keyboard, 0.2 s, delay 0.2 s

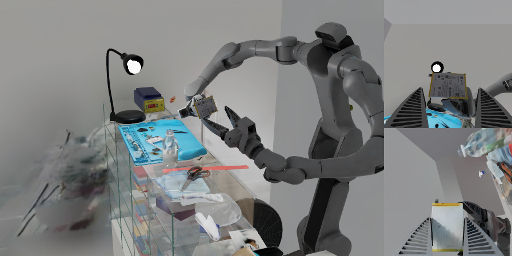R 46 580 1780, 8 -29 -96, 36 90 -24, 61. L 89 591 1729, -58 -32 75, 81 -20 55, 103. Camera 768, 0 35 94, 100 0 0

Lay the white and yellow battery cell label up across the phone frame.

R> x11
